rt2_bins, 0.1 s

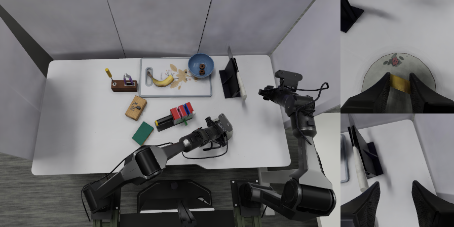R 380 -385 236, 56 -12 -82, -21 -98 0, 45. L 278 -224 39, 32 -59 -74, -88 -47 0, 26. Camera 59 30 998, 30 -1 -95, -2 -100 0

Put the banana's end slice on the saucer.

0 128 128 128 128 128 128 138 128 128 126 128 128 128 192
